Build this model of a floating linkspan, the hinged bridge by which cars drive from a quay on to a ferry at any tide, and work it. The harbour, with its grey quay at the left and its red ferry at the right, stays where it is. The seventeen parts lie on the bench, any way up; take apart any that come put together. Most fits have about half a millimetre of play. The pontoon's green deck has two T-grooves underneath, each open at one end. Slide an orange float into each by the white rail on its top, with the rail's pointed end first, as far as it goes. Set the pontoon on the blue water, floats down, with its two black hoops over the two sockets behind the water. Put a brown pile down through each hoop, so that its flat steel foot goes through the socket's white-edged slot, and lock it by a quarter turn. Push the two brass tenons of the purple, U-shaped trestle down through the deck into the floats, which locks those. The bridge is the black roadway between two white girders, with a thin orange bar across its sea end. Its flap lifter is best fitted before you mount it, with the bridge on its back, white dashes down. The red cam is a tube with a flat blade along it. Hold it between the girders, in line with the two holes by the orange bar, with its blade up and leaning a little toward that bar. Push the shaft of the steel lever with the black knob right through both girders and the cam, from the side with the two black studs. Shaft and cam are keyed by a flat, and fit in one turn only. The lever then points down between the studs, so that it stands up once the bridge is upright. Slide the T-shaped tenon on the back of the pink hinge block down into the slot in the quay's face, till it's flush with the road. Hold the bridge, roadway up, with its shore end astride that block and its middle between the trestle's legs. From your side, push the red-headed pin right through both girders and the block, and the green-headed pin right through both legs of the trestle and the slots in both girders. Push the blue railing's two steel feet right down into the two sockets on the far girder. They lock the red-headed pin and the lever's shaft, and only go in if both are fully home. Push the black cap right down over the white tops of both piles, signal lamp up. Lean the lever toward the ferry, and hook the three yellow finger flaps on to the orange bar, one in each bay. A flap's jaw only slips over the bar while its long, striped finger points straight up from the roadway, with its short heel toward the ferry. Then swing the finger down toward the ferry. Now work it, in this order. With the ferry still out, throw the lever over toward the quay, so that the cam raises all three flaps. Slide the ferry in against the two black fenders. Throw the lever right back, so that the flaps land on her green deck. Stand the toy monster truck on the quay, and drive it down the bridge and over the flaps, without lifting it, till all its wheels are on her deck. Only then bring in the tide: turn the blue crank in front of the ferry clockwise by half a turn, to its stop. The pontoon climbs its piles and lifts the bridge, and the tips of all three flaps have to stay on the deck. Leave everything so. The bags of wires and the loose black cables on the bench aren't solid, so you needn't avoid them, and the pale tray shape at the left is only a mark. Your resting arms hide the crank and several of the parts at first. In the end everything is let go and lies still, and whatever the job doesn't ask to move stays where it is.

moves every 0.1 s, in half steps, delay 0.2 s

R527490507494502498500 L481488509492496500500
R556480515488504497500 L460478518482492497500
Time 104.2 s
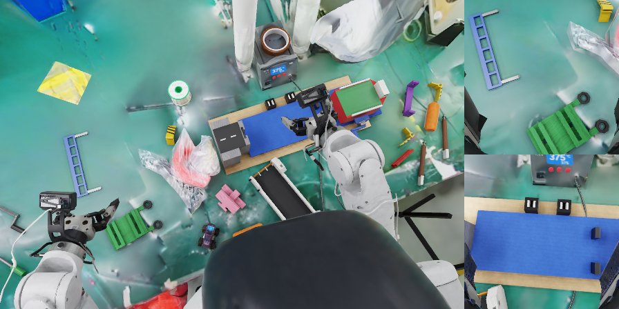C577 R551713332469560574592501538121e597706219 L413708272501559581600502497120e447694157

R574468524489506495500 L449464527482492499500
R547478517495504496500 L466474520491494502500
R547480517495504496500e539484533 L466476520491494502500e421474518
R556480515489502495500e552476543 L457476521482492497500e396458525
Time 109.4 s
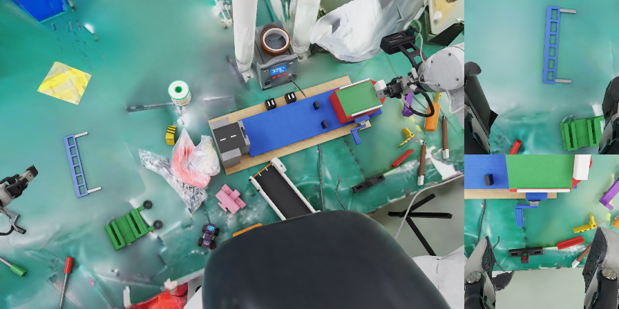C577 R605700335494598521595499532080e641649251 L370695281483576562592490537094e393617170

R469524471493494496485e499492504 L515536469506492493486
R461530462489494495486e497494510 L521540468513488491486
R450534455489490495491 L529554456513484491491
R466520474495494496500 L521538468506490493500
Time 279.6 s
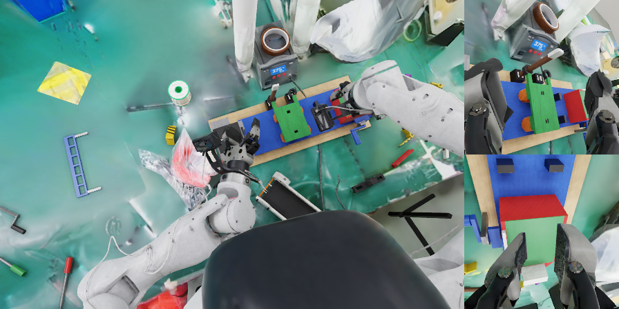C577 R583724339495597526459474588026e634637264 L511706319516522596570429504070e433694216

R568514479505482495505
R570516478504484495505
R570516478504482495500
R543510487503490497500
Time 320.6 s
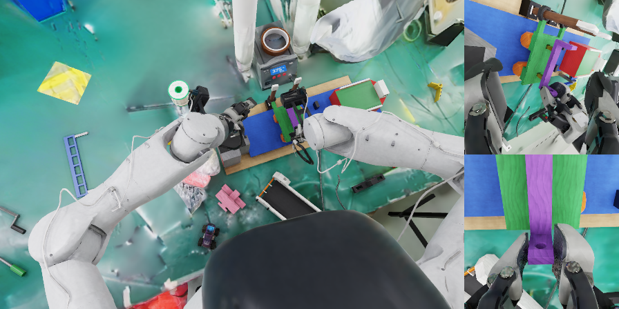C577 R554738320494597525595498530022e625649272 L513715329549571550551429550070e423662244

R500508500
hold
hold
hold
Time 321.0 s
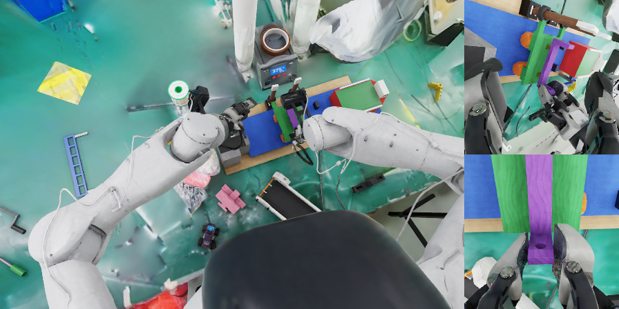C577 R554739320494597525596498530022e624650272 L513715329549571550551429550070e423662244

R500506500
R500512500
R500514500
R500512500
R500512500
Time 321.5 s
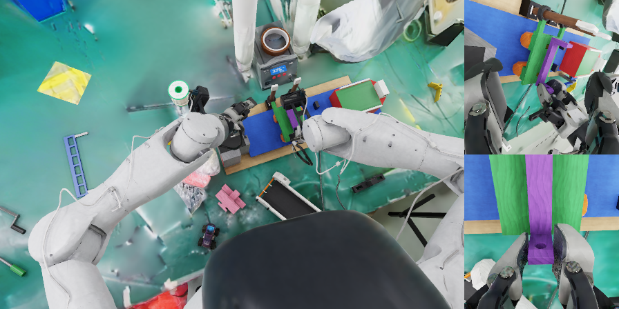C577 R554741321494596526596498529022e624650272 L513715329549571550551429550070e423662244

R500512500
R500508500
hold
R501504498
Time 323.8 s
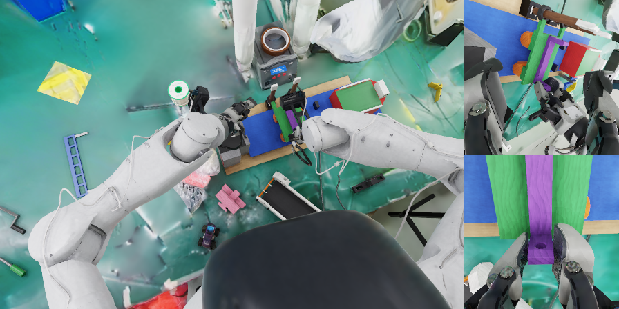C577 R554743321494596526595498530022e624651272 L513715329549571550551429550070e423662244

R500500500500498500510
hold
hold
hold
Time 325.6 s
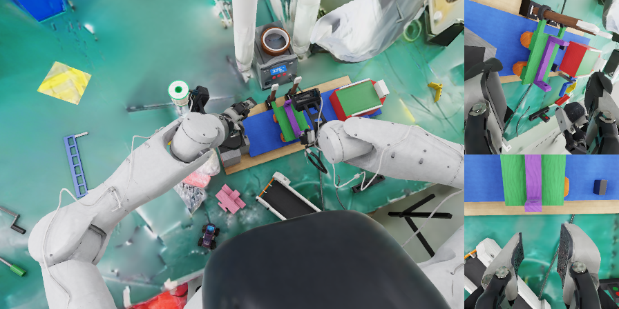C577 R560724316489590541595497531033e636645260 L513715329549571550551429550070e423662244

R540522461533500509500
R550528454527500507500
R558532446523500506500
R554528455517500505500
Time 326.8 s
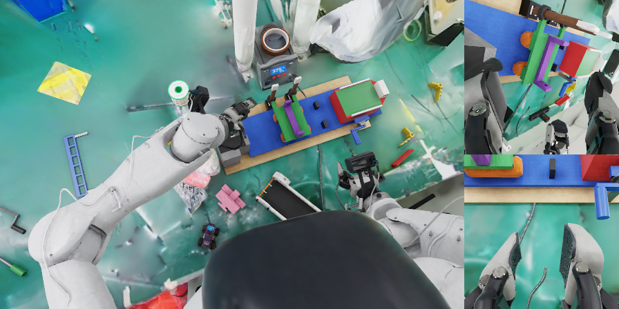C577 R587733296475553581595497531038e649638229 L513715329549571550551429550070e423662244

R568530454508498502500e499494510
R561532452502496501500
R563530453500496500500
R559526458500496500500
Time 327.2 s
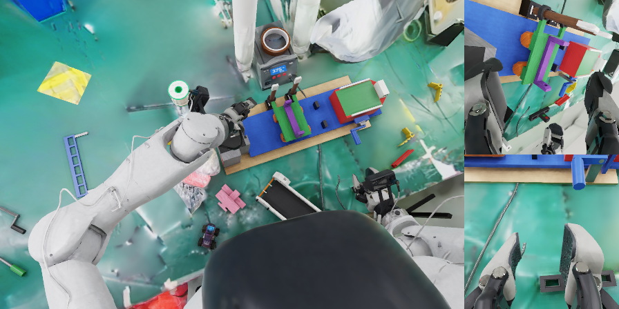C577 R599738288472548583594498533038e649636229 L513715329549571550551429550070e423662244

R543520470
R534514476496496499500
R529512479496496501500
R534512480496498499500
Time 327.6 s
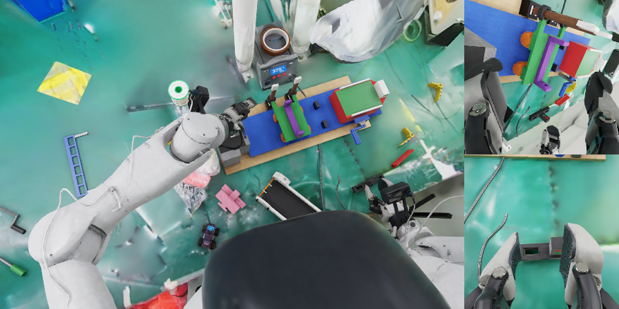C577 R606741282468548582593500536038e649635228 L513715329549571550551429550070e423662244

R526510482
R523508485498498499500
R518508486
R516506488499498498500
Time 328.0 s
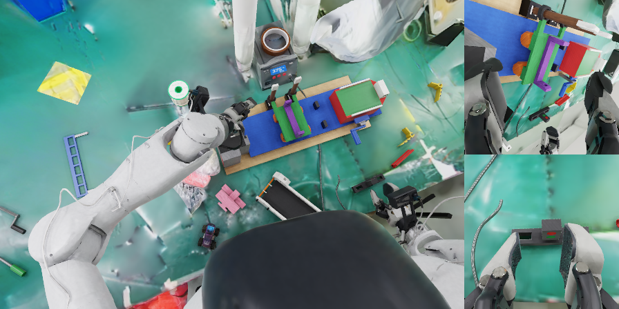C577 R612743278467549581593501538038e649635228 L513715329549571550551429550070e423662244

R516506488
R515506490498498499500
R515506490
R510504492
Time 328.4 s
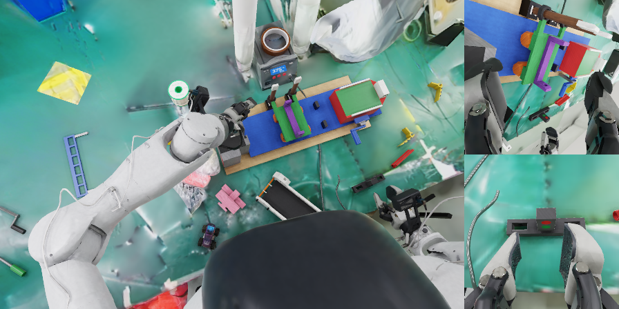C577 R614744277466550580592501539038e649635228 L513715329549571550551429550070e423662244

R505502495
hold
hold
R498504508485498494500
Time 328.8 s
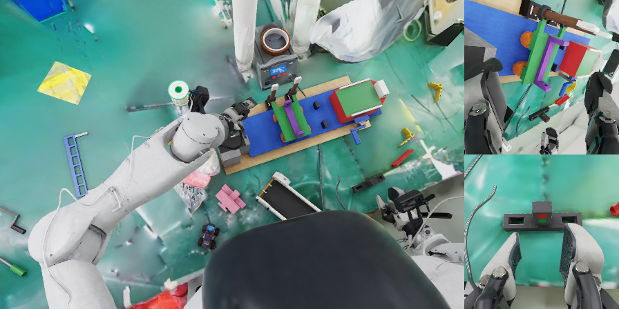C577 R615745276466550580592501539038e649634227 L513715329549571550551429550070e423662244

R495508519470498488500
R489502539471500486500
R483506545475500487500
R482516545487500494500
R483524545
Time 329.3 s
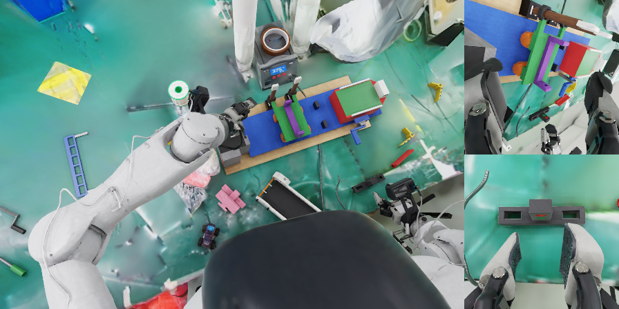C577 R614749280471571565592501540038e649629224 L513715329549571550551429550070e423662244

R491522525
R495514517
R498514516
R497510512
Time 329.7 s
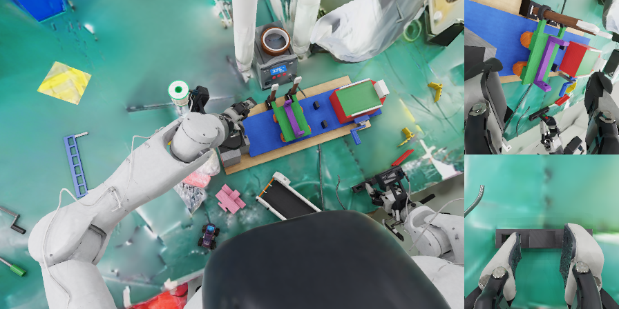C577 R611752285471571564592501540038e649632227 L513715329549571550551429550070e423662244

R500502506
R503500503501500498462
R501500502501500498462
R501500502501500498476
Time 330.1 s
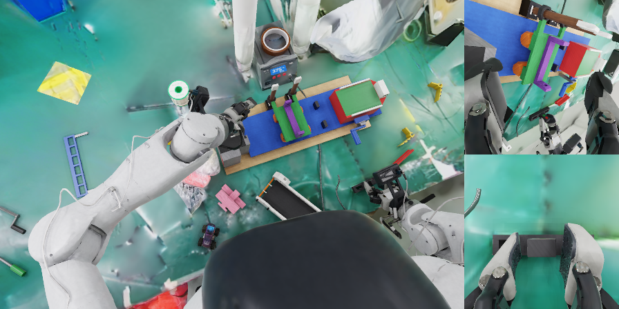C577 R611754286471571564592501540025e649634228 L513715329549571550551429550070e423662244

R501500502500500500478
R499500502500500500478
R499500502500500500478
R500484500
R500470500
R499460502
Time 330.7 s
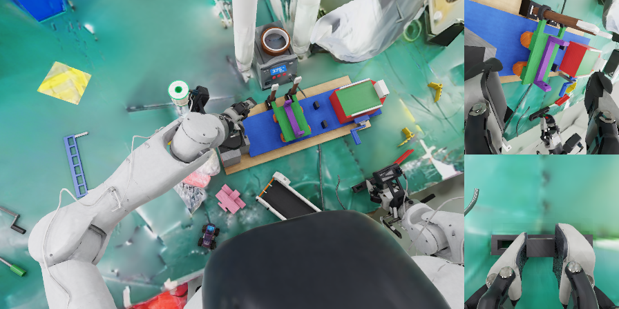C577 R611753287472572564592500540023e649632227 L513715329549571550551429550070e423662244

R499460502
R499474502
R498492499
hold
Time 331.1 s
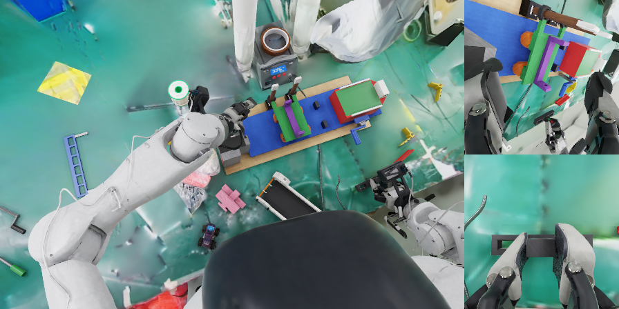C577 R611747287472571564592500540023e649628223 L513715329549571550551429550070e423662244

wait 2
R478486519
R460474539
R450464553502502501490
R452464553
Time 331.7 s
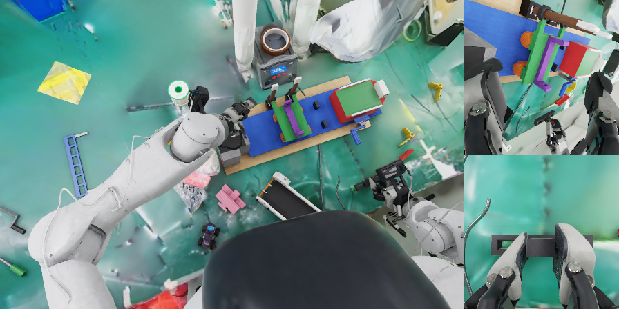C577 R607744290472572563592500540023e649628223 L513715329549571550551429550070e423662244

R448464552
R448464552501502502490
R448466552
R448466552
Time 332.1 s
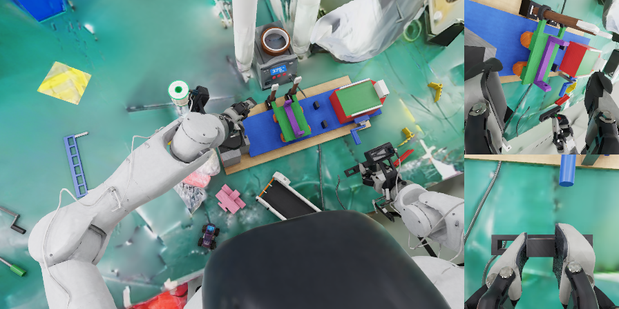C577 R599738300474572564592500538023e649630224 L513715329549571550551429550070e423662244

R448464552
R449464550502502501490
R448464552
R446466552
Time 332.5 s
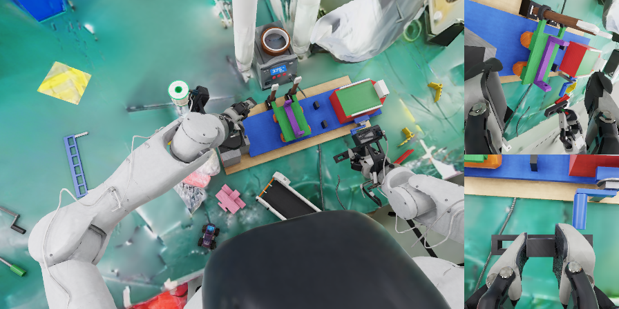C577 R589732310475572564593500537023e649634228 L513715329549571550551429550070e423662244

R448464552501502502490
R448464552
R450464553
R452466553
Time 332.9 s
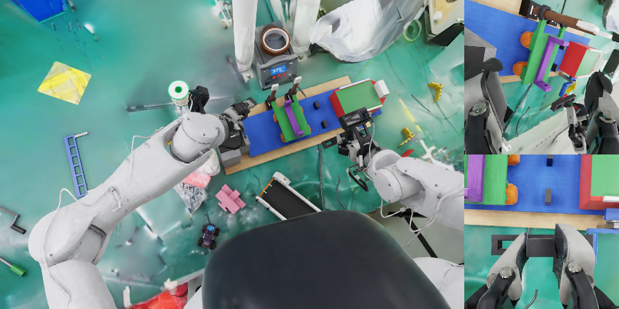C577 R579726319475572564593501536023e648639235 L513715329549571550551429550070e423662244

R452466553502502501490
R452466553
R450466553
R452466553502502501490
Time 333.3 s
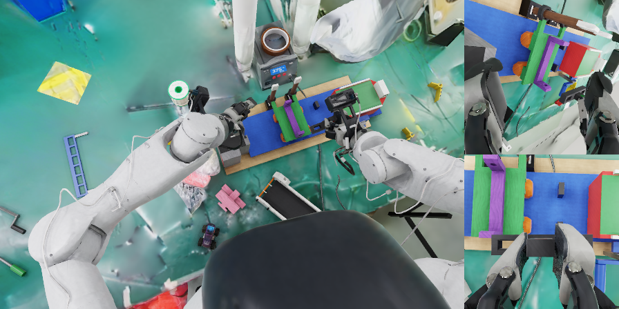C577 R570719329475572565593500535023e644644244 L513715329549571550551429550070e423662244

R452464553
R452464553502502501490
R454464554e466530547
R452464553501502502490e463530546
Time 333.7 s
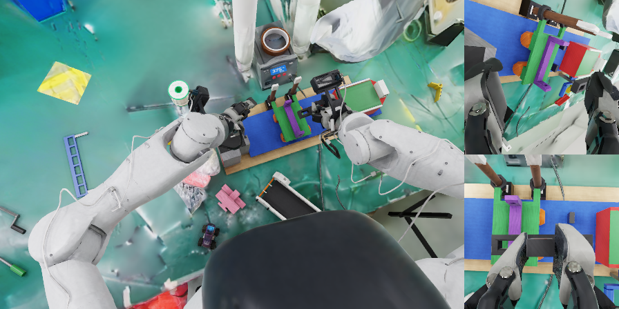C577 R561714338476572565594500534023e640648253 L513715329549571550551429550070e423662244

R453470549
R454472547500504500490
R458470547
R470476533
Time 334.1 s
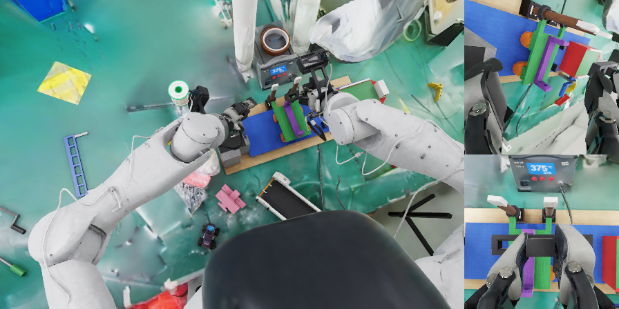C577 R551707349477572565595501532023e632653263 L513715329549571550551429550070e423662244

R478492527
R480500528
R479504523
R485504517
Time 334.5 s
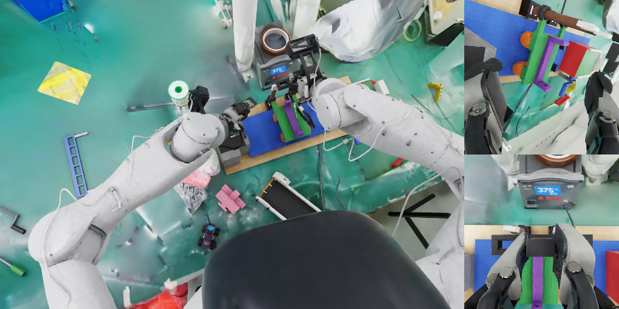C577 R545704355477571566595501532023e626654269 L513715329549571550551429550070e423662244

R492510508
R499516504
R502520501
R502520499
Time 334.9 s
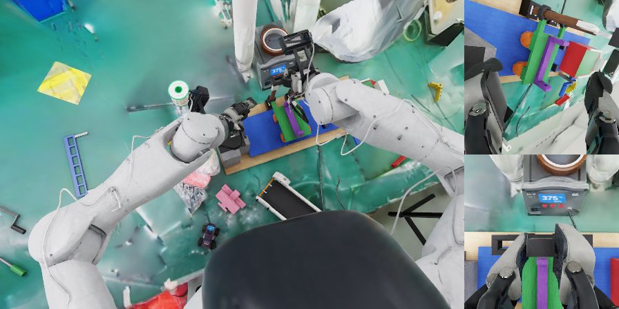C577 R543705357477571566595501532023e624655271 L513715329549571550551429550070e423662244

R500520500e497518497
R500516500e495518496
R501510498
R500504500
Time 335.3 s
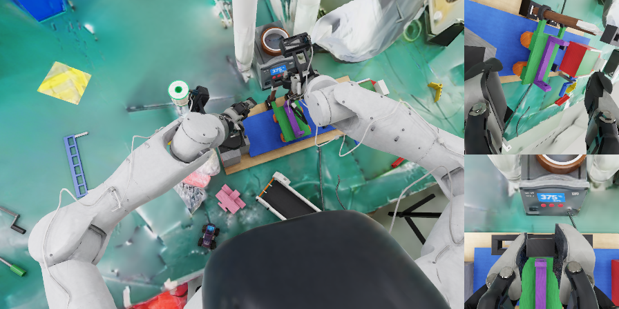C577 R543709357477571566595500532023e623656271 L513715329549571550551429550070e423662244

hold
hold
R499508502498502499490
R498514501
R498514501498504499490
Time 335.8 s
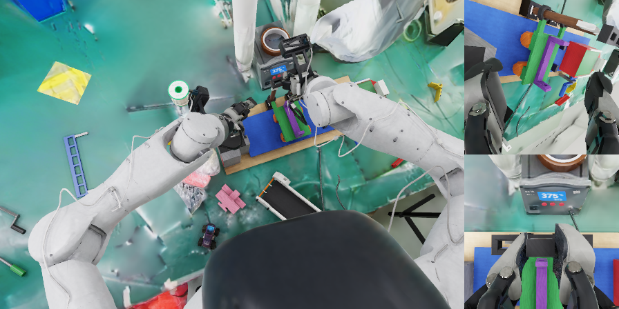C577 R543709357477572566595501532023e623658271 L513715329549571550551429550070e423662244

R499510502
R499504502
R502506501
R501510498
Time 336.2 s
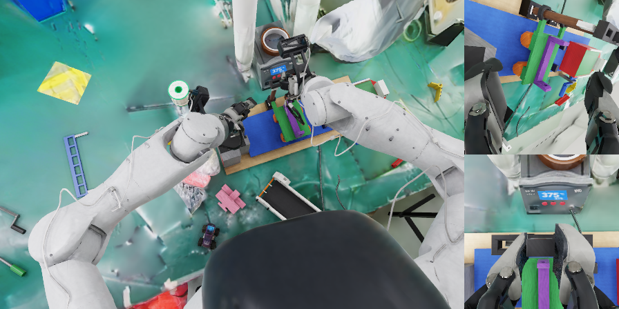C577 R543711357479572566595501530023e622658272 L513715329549571550551429550070e423662244

R501514498
R500516500
R502510501
R500504500
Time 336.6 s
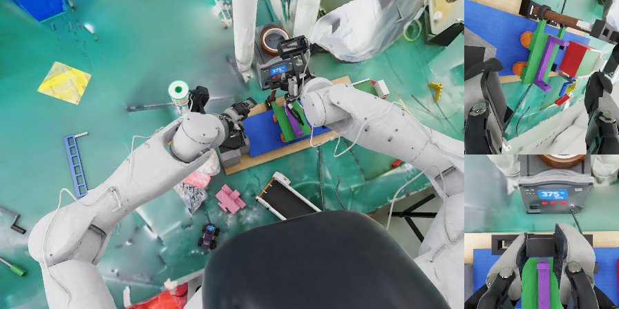C577 R543712357479572566595501530023e622659272 L513715329549571550551429550070e423662244

hold
hold
R502510499
R503518497
R503524497
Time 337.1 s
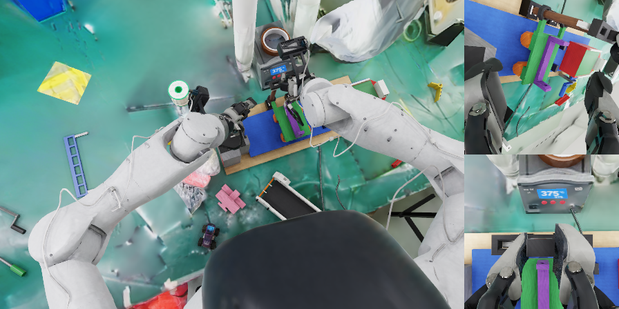C577 R543713357479572566595501530023e621659271 L513715329549571550551429550070e423662244

R502522499
R501518498
R501516498
R500516500
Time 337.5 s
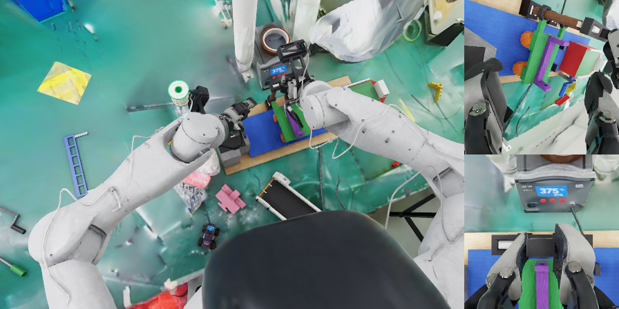C577 R543716357479572566595501530023e621660271 L513715329549571550551429550070e423662244

R500518500
R499512498
R501506498
R501506498
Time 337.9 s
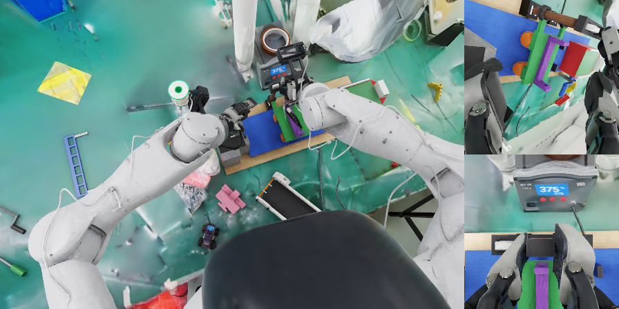C577 R543719357479572566595501530023e621661271 L513715329549571550551429550070e423662244

R501506498
R501506496
R501506496
R501506496
R501504496
R501504498
R499504498
R501504498
R501504498
R501504498
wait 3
R501504498500498500514
R501504498500498500507
R502504499500500500505
R501492504
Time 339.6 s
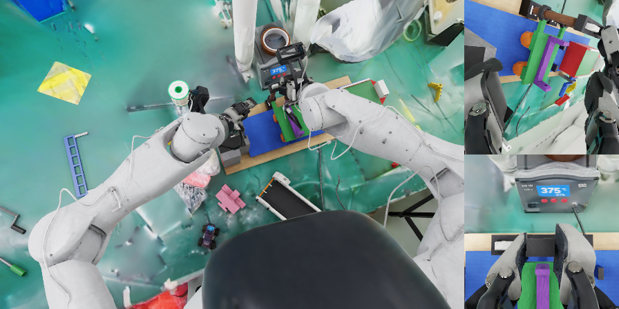C577 R543720357478572565595501531031e621662271 L513715329549571550551429550070e423662244

R501492504
R499494504
R499494504
R499494502
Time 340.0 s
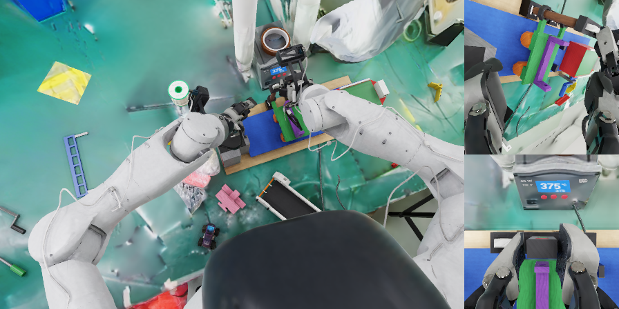C577 R543720357478572566595501531030e621662271 L513715329549571550551429550070e422662244

R499496502
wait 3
R504484486 L472504488512506493500
R507470473 L446508477523512485500
R506474477 L445518475515510490500
R507462475 L455516475515510492500
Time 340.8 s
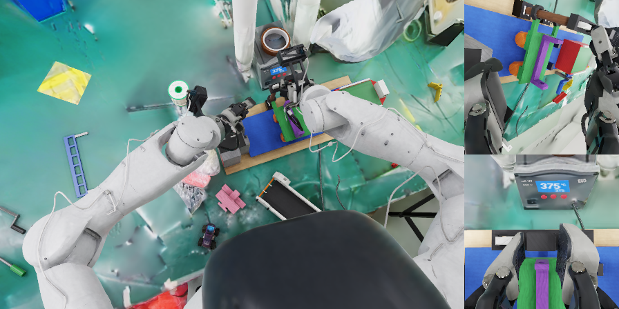C577 R544718355478572566595501531030e622661270 L510714329554565554549424543070e419662241

R511446468 L455508475522512489500
R510440472 L445516475517510490500
R494464467499488498500 L444518470518510488500e466514443
R482488458498476493500 L440514471525512486500e469516438
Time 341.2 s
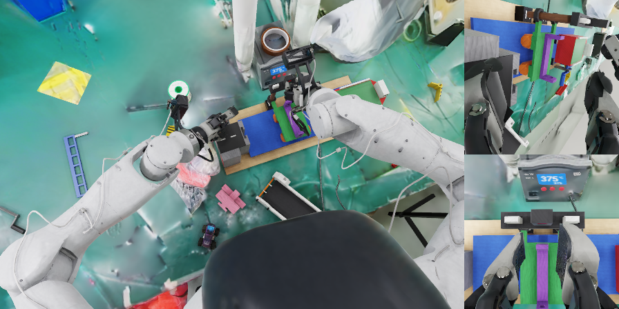C577 R546708349478572566595501531030e627657267 L498716324564551558545415526070e408663229

R486498467498480493500e509502488 L446516477516508488500
R490510470498478493500e507506489 L443516480515508490500
R484518469498472491500 L442508478525512486500
R490518475498478493500 L445516483517508490500
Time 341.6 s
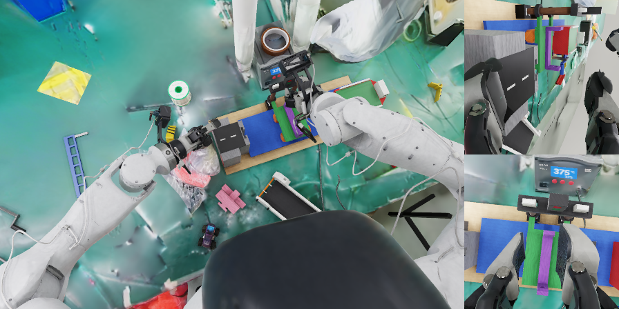C577 R542706343471573561589497545030e630655265 L489717319574535558537408508070e403664221

R489520472496476491500 L471514492
R484520467497470489500 L494502498
R477528454497466489500
R474532449497464489500
